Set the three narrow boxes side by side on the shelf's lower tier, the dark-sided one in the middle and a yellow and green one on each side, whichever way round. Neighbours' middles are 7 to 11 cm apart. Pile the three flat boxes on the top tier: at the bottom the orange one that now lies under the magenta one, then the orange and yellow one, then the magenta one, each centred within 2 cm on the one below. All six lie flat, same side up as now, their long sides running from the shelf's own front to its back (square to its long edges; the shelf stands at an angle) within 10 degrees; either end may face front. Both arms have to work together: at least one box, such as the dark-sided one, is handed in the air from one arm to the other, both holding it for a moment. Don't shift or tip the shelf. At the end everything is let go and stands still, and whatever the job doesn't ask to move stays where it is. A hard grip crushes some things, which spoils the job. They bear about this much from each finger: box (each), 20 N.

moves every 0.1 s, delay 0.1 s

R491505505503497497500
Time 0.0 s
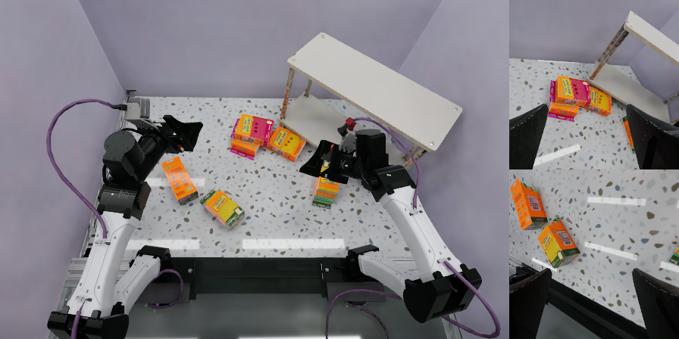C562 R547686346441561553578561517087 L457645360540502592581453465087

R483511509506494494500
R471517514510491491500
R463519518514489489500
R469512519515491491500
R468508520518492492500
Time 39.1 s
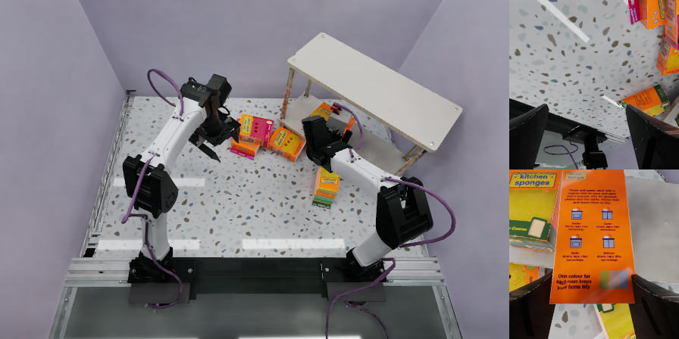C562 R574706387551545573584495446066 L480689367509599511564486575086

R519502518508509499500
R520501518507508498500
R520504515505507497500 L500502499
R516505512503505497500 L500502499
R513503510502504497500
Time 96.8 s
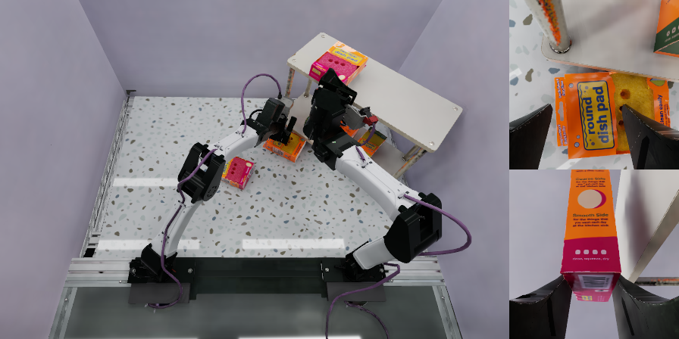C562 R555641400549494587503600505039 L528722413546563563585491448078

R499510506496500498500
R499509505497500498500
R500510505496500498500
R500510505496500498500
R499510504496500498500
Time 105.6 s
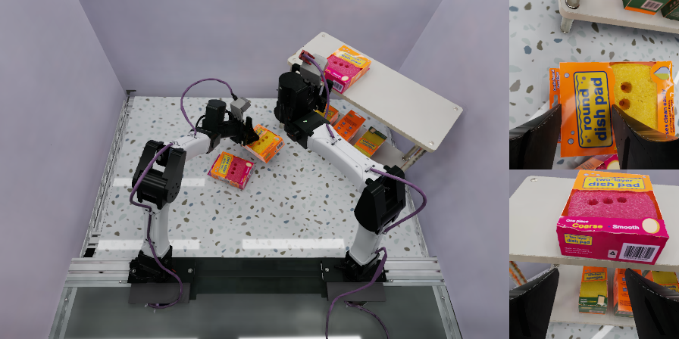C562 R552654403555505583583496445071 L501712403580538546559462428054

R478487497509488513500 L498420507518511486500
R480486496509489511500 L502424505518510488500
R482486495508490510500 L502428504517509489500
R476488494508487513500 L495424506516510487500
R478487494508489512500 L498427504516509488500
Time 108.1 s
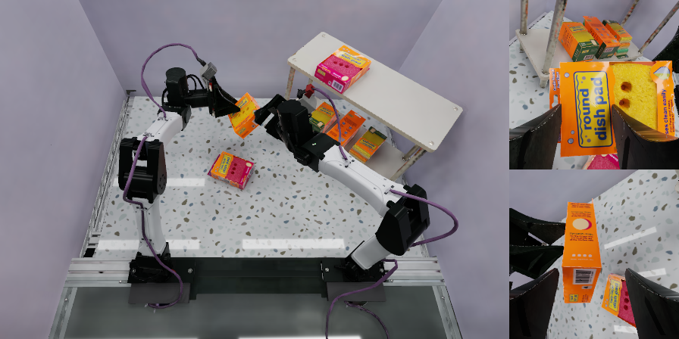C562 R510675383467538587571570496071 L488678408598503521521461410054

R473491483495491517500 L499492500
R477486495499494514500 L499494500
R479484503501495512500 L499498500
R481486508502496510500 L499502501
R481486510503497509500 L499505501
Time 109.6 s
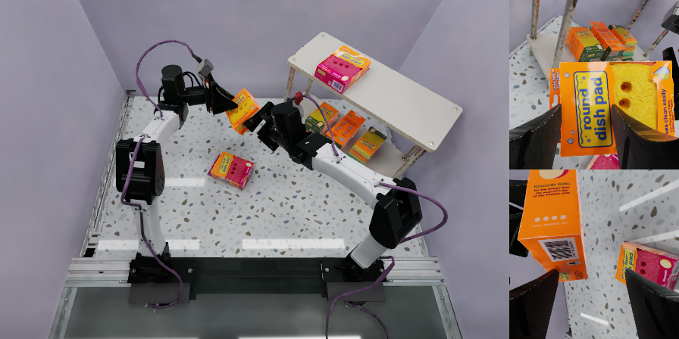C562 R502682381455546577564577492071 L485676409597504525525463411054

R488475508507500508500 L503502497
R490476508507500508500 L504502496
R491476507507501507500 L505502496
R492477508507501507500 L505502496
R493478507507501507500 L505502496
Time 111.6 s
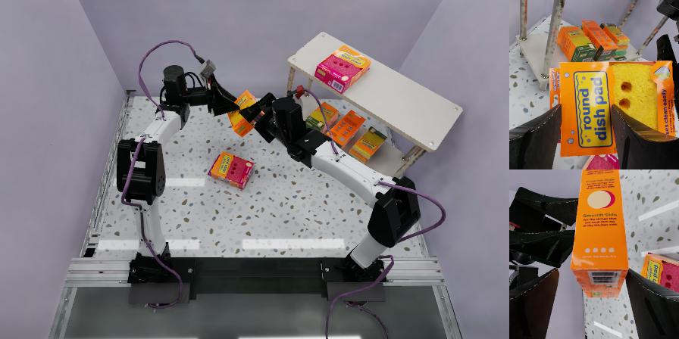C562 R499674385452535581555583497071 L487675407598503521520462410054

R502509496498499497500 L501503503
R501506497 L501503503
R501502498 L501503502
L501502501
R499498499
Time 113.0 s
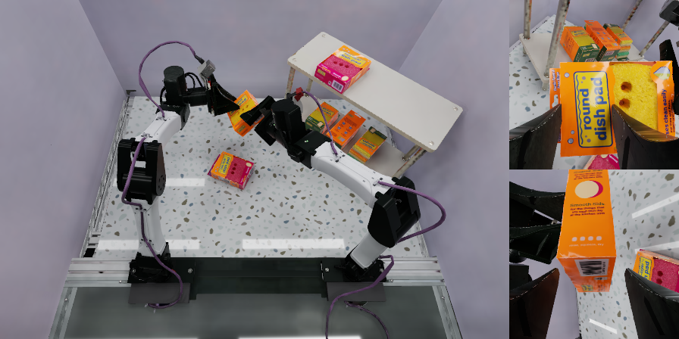C562 R499677384453538580558581496067 L487676408597503522522462410054

R496502510504498502491
R495502510504498502491
R496503509502499501491
R495503507502499501491
R496505507501500501491
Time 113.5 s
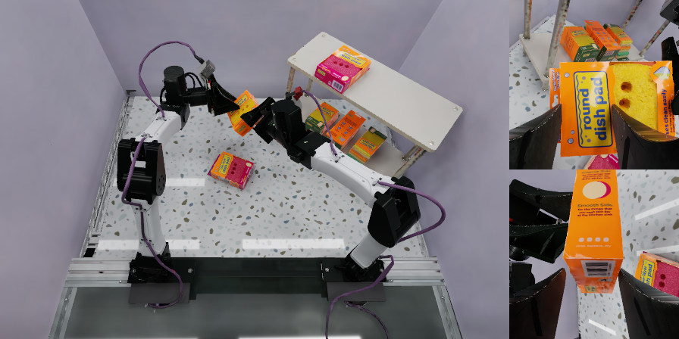C562 R499676385451535580558582499052 L487676408597503522522462410054

R497505507501500501491
R497505507500500501491
R497504507500500501491
R497502505500500502491
R498501504500500501493
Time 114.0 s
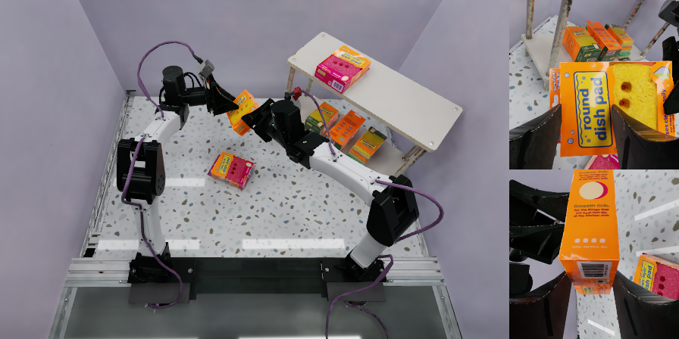C562 R498677386451535580558582500041 L486676408597503524523462410054

R499500502500500501494 L503499498
R499500501500500501495 L503499498
R500500501500500500495 L503499497
R500500501500500500506 L503499497
L503499497
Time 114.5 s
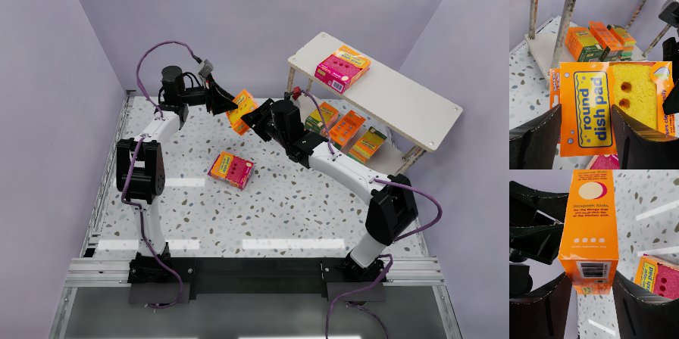C562 R498678386451534580557582500041 L486676409597503524524462411054

L503499497
L503499497
L503499497
L503499497
L503499497
L501497498500501500525
L499494498500501500525
L488485497500499501520
R499493498 L475476500500496501500
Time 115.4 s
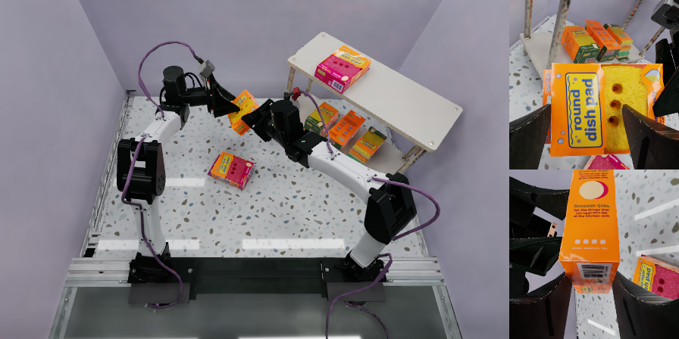C562 R498679387451536580558581499041 L487676408597503522522461411079

R500492498 L468487494498490503500
R501492499 L465499486498485505500
R502492500 L468503486500484506500
R503493501 L471512485500483507500
R504493501 L473520487500482509500
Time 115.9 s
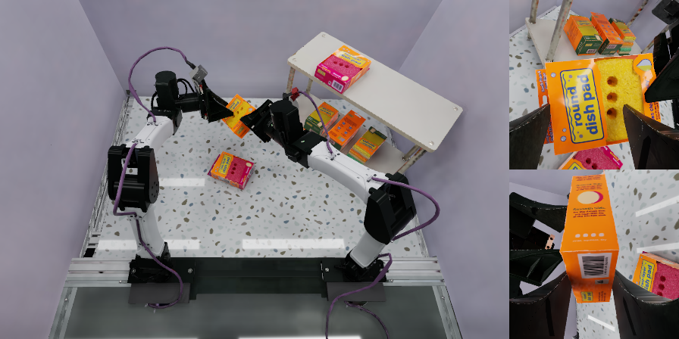C562 R497679386449536578557582500040 L480678402595508531532456416079

R504494502 L473526487499481509500
R507482506502506502500 L474531487499480511500
R510470509504509503500 L475535490498479512500
R511464512505510504500 L477534493499481512500
R512449516508512507500 L480538496498482514500
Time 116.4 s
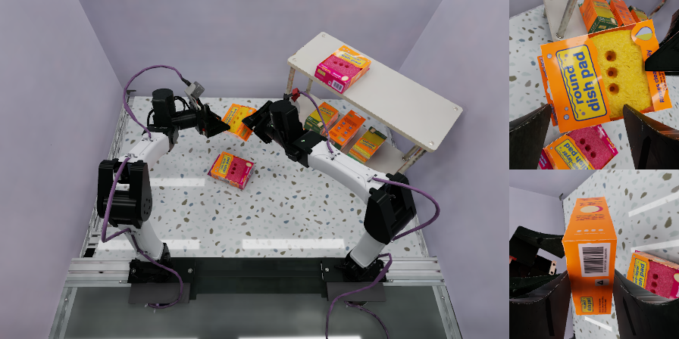C562 R500680387455540580561579495040 L476687392587518545548455425079

R513439516509512510500 L483541498498482515500
R517447512506513508500 L482537499499481516500
R521454510503513506500 L481531500501481517500
R524460508501514505500 L480527502502481518500
R524465506500513504500 L480526504502481518500
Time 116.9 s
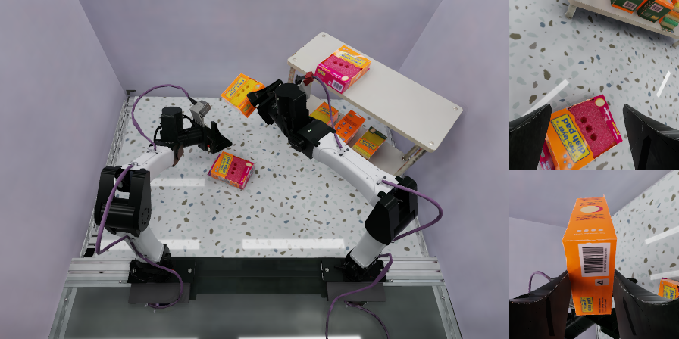C562 R503656395465523591551586498040 L476702386578534552562455436079

R526469505499514504500 L480527504502481519500
R526471504499514504500 L480528504502482520500
R526472504499514504500 L480526505502482520500
R528473505500515504500 L479524504502482521500
R530476505500516505500 L477524504503482522500
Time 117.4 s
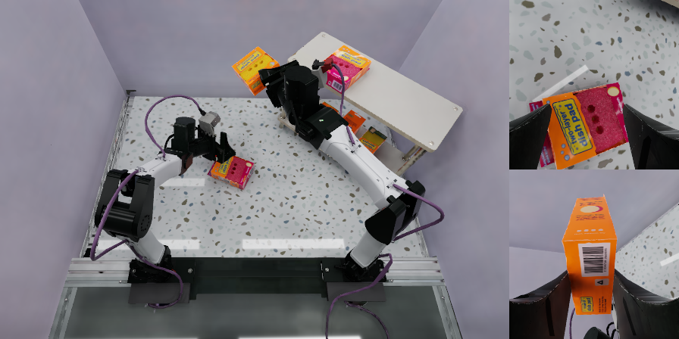C562 R511638398480514597542591496040 L478712383565549558576464445079

R528484506499515504500 L476520504503483521500
R531489506499517505500 L473521501504483523500
R533492506499518506500 L471522499504482526500
R537498506500520507500 L471516501505485522500
R539502504502521508500 L472507506505487516500
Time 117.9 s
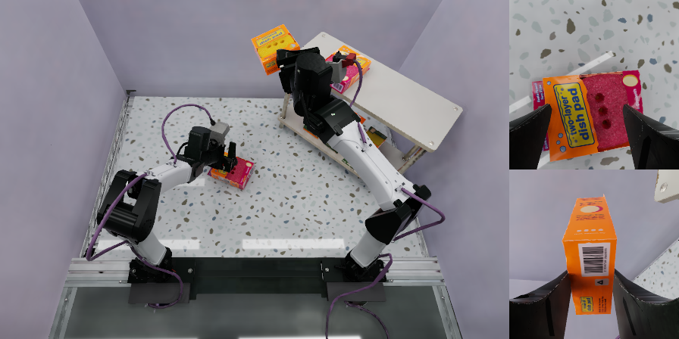C562 R522626400501507600532595493040 L479721378547562563587480454079

R541505501503522509500 L471499511506490511500
R542506498505522510500 L473496512506491508500
R543506495507522512500 L476496511505493507500
R544507494509522512500 L477496510505493507500
R544512492509522512500 L479495509505494506500
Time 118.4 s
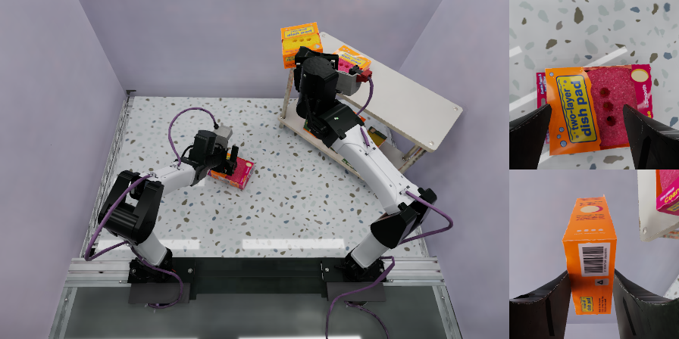C562 R537626400527501596519598494040 L476722378541563566589486457079

R542514492509520512500 L484497506503495504500
R531514494507515509500 L491499504502498502500
R524515501504510507500 L498500502
R518517506502505504500
R515521509500502502500 L502501500
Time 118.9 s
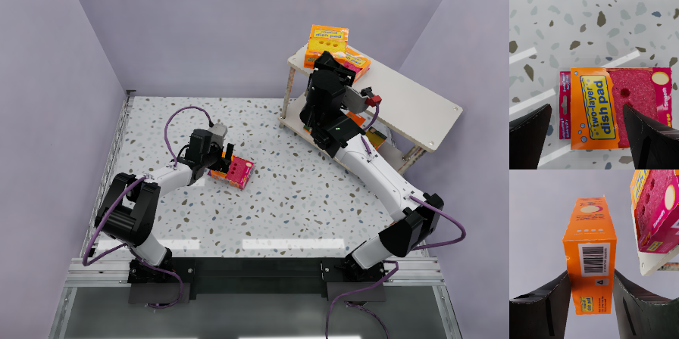C562 R550626399547495588506600502040 L472720380535563569592492461079

R511524510498501500500 L503501500
R507522509 L502501500
R503519507498498500500 L502501500
R502522508497498499500
R501523508496497499500
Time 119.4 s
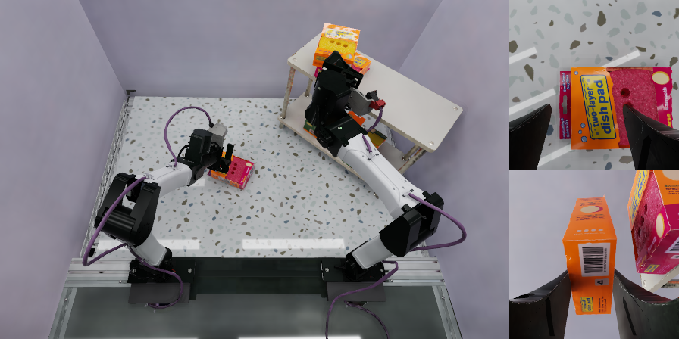C562 R555629402551494586504600505040 L472721380535563569592492461079

R500522508496497499500
R499522507496496499500 L502500501
R497522507496496498500
R494522506495496498500
R493519505495495497500
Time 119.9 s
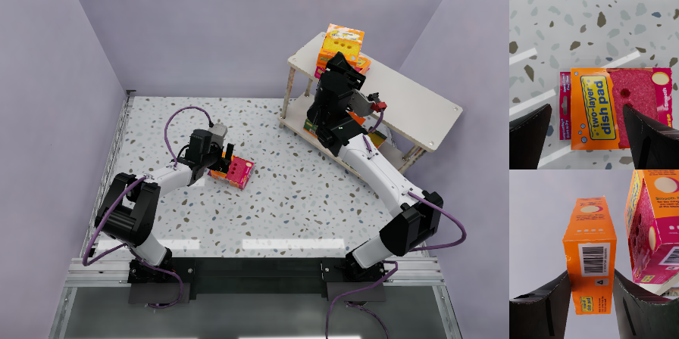C562 R558630402553494584503600506040 L472720380535562570592492461079

R493518505495495498500
R492519505495495497500
R492519505495495497500
R493518504495495497500
R495511503497496498500
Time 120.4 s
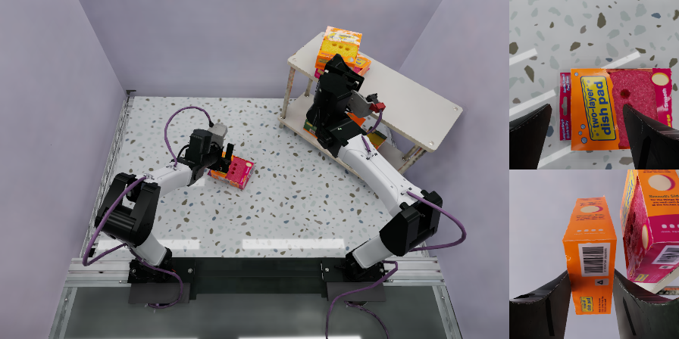C562 R557633403551495586504600503040 L472720380535562570592492461079

R498506502
R499503500
hold
hold
hold
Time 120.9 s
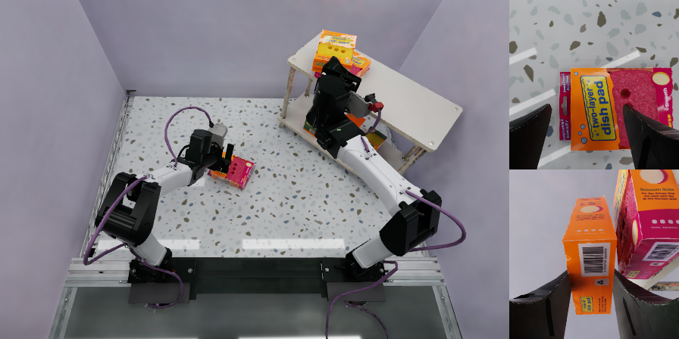C562 R556635404549496587505600502040 L472721380536563569592492461079

R502500499499504500500
R502501499499508500500
R502501499499511500500
R503499500500514501500
R500500501501514501500
R498503501500514500500
R498505500500514500500 L502502499
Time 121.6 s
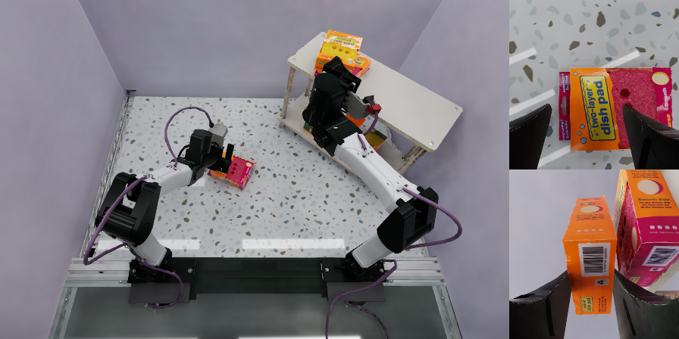C562 R558635403559496581505600501040 L472721380536563569591491461079

R498501499501513500500 L503504498
R498498499501512501500 L504505498500499500500
R498498498502511501500 L503507498
R498498498501511501500 L503509497
R497502497500510500500 L502510497
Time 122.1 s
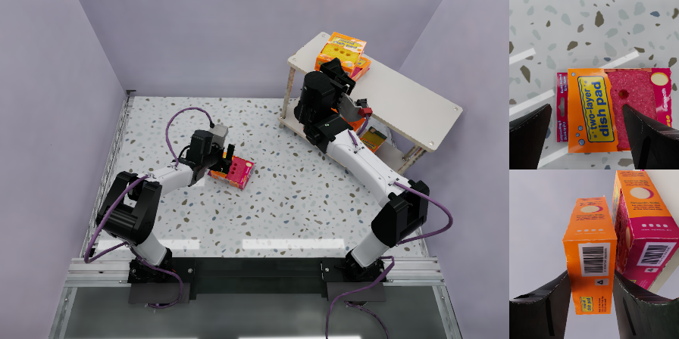C562 R558635403568496573506600501040 L473722380536563569591491460079

R495504498500510500500 L500510498
R495508498500510500500 L499510500
R494508499500509500500 L498508501501497501500
R495508500501507500500 L498509501501497501500
R495508500501505500500 L498509501
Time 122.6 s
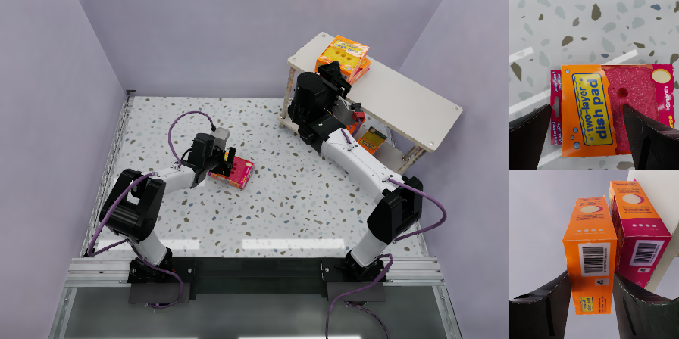C562 R558637402574496567506600500040 L474725379537563568591490460079

R496508500501503500500 L498509501
R495511501498503499500 L498509501
R494511501497502498500 L498509500
R494509501497502498500 L497510500
R493508502498501498500 L496512499
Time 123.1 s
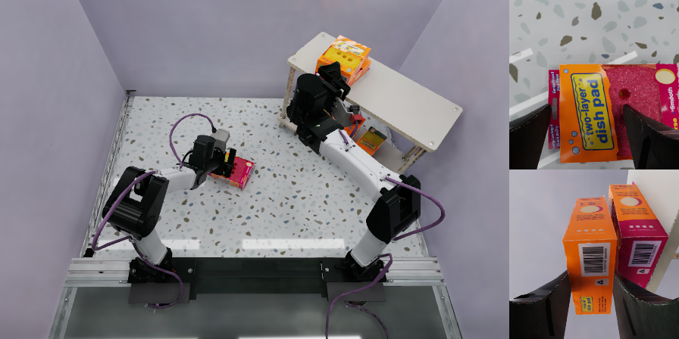C562 R559637401575495566505600502040 L474727380537561570591490460079

R493508502 L496515497499498502500
R493508502 L495517495498498503500
R495509503497501498500 L494517494497498503500
R500500500500500500500 L500500500500500500500
R500500500500500500500 L500500500
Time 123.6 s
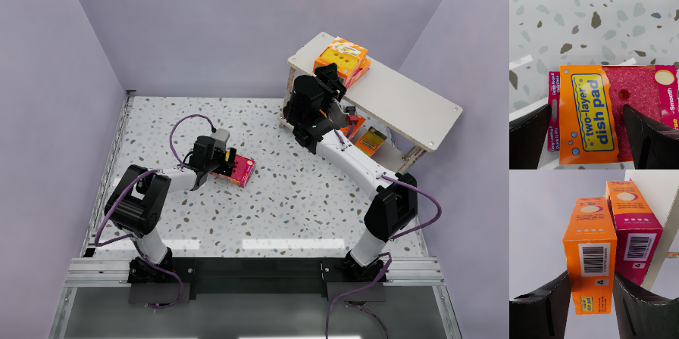C562 R557639402576495565505600502040 L475727381538558572591489460079

hold
hold
R500499500500500500531 L499502500500500501495
R500500500500500500531 L499504500500500501495
R496499498496498496525 L498504500500499501491
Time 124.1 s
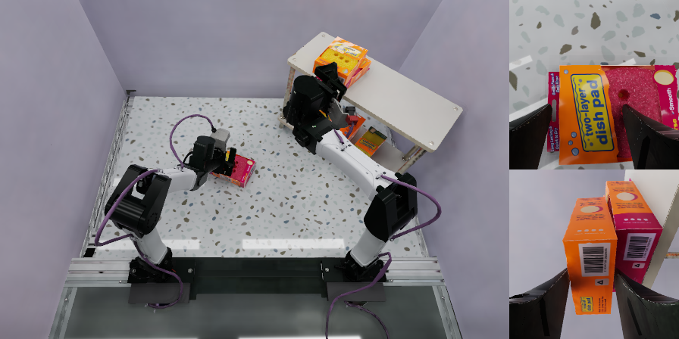C562 R557638402576495565505600502069 L475727381539558572591489460075

R492498496492496493500 L498504500500499501491
R487496493487493488500 L498504500500499501491
R485495491483491485500 L497504499499499501491
R485492488481490482500 L497504499499499501491
R486488485480489481500 L497504499499499501491
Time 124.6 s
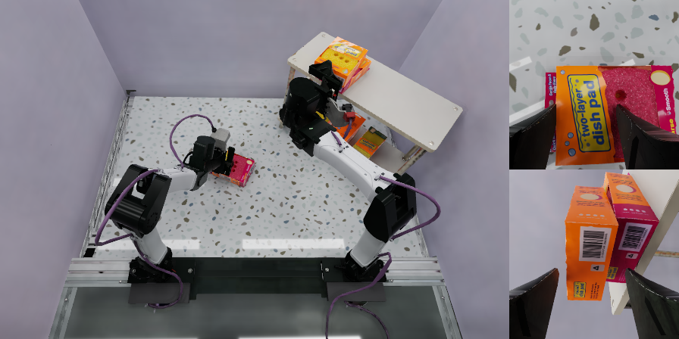C562 R552641400572495569518598488071 L476727382539558572591489460061

R492484487470492470500 L498504499499499501491
R497483490459494458500 L498504498499499501491
R501485494450496447500 L498494499499499501491
R503491496444497441500 L498483499499499501491
R500501499440497436500 L500475499498501501493
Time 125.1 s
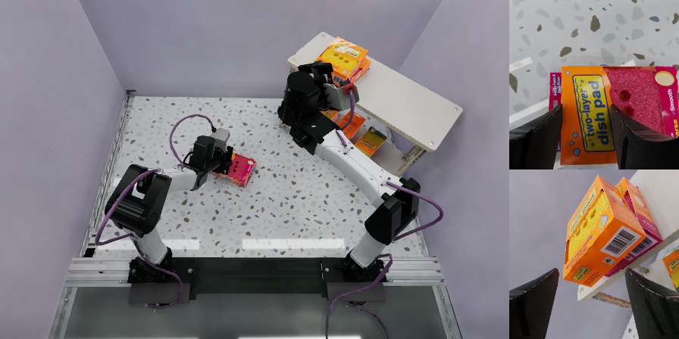C562 R551636396567497575555569454071 L476727382539557572591489460052

R499507500437497434500 L501467499498502501495
R504505504453497450500 L507462501500505500495
R510500507470498468500 L512460505502507498506
R516495512485498484500 L517463507503510497500
R519492517493498493500 L520467506502512496500
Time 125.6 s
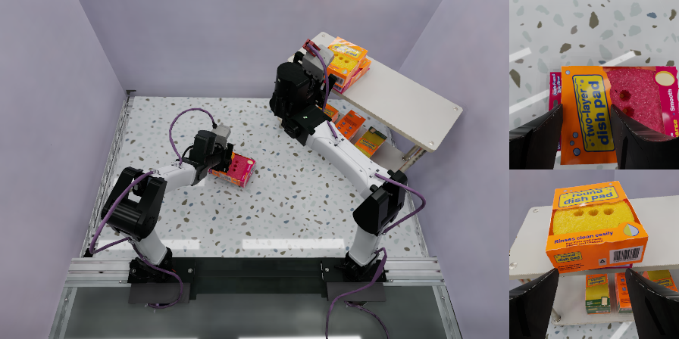C562 R552639396564501577577500436071 L476723381539563567590488459052

R521492523497499497500 L522471506502514496500
R521494526 L523474505502515496500
R514496520 L523478504502515496500
R508497514499497499500 L522482503501515496500
R504495507500497500500 L522483502500515496500
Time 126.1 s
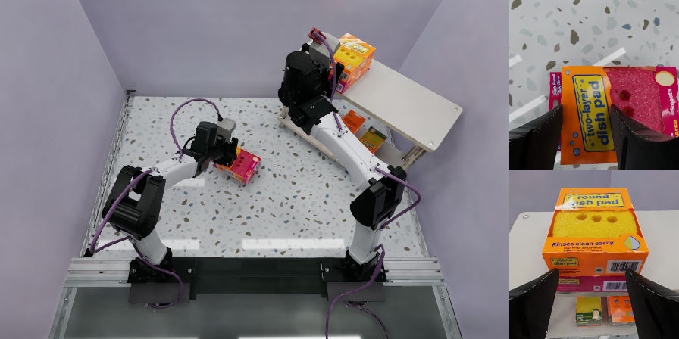C562 R559639403565502576576496435071 L481718383548562562585485449052

R503493504 L523481503501515495500
R495492494502497501500 L523479504501515495500
R487490484502497502500 L523479503502516494500
R478496479505493506500 L522479502501516494500
R472502476509489511500 L522479501501516494500
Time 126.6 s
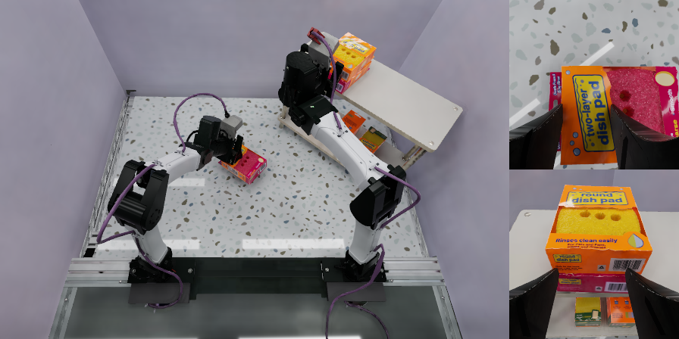C562 R555639402563502578578495438071 L487717385558562553577481439052

R473507476511486516500 L522479500501516494500
R476505480514485521500 L522478500502516494500
R476503483516484525500 L521478499502515494500
R474506483515483526500 L520478499502515493500
R471509482514483527500 L520478499501515493500
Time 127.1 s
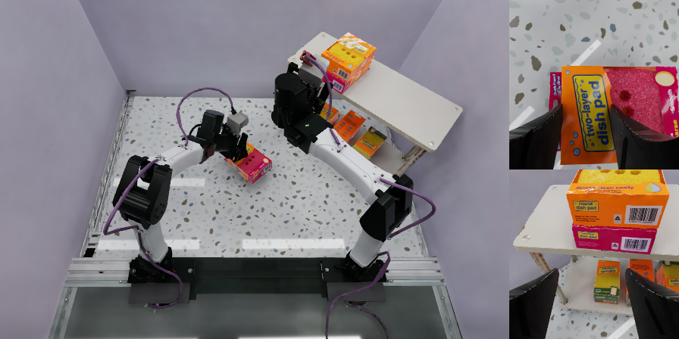C562 R545648395548505588587510452071 L493714386567560544567477430052

R470510481513483529500 L520477498501516493500
R471510479512483530500 L520477498501516493500
R472511477511484531500 L519477496501516492500
R473511475509484531500 L519477495501515492500
R473511474508485532500 L519477495501515492500
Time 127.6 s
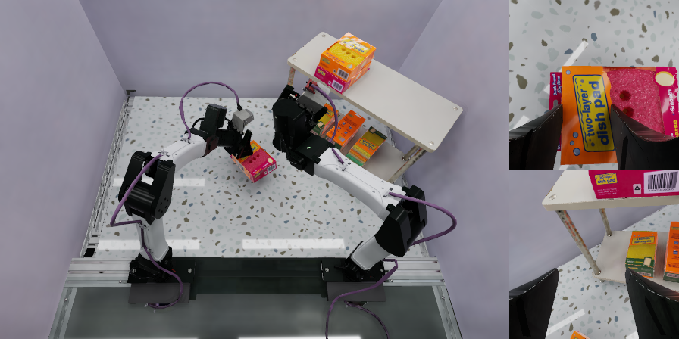C562 R535658387528509595589534470071 L498712386575557534557472422052

R474512473506485532500 L519476495501516492500
R476514472505485532500 L518475496502516491500
R477515471504486533500 L517475494502516491500
R478516469503486533500 L516476492501515491500
R478516468501487533500 L516475492501515491500
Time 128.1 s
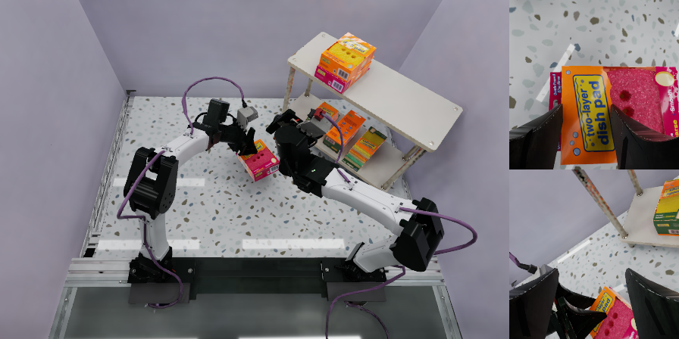C562 R527670376509515599580558484071 L502709386581553524545469416052

R479516467500487533500 L516474493501515490500
R484506477500491527500 L513477494501513492500
R486506477499492527500 L512477493501513491500
R487508475498492527500 L512477492501513491500
R490508477498493523500 L511478492501511492500
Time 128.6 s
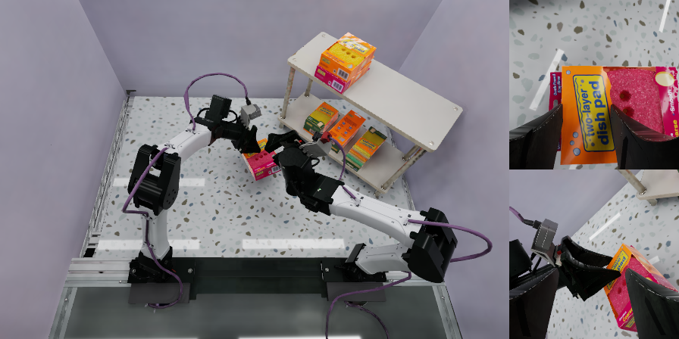C562 R521679365493520598565575490071 L506707386586549515535465413052

R490511474497493523500 L511476493501511491500
R489510474496493525500 L511475493501512491500
R492509477497494522500 L510476494501511492500
R493509477496494522500 L509476493501511492500
R493504480496495522500 L508478492501511492500
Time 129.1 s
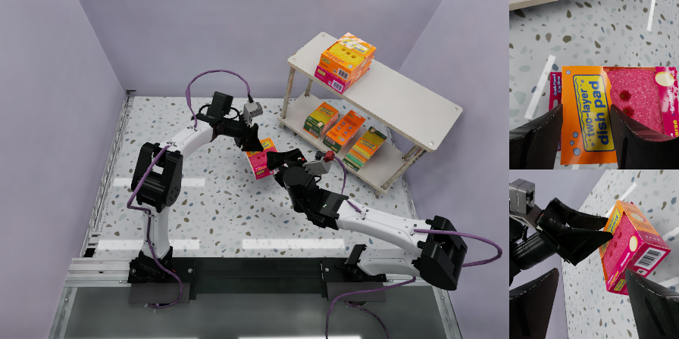C562 R519688356481525595552585488071 L509704386589544509527464411052

R493505480496495521500 L508478492501510492500
R494504482496496519500 L507479493501510492500
R494503489497497517500 L507479492501509492500
R494502495497497515500 L506479493501509492500
R495500498498498514500 L506479493501508492500
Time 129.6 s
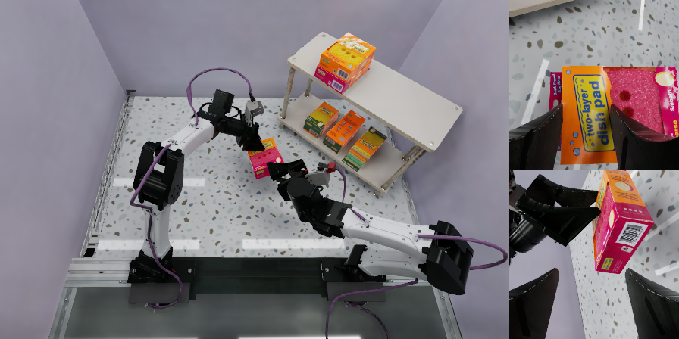C562 R518694350473529592541590484071 L510703385591541503520462410052

R496499500499498513500 L505479494501508493500
R497500501499499512500 L505479494501507493500
R498501502499499511500 L505479495501507493500
R498501503499499511500 L505479494501507493500
R498499503499500510500 L504480495501507494500
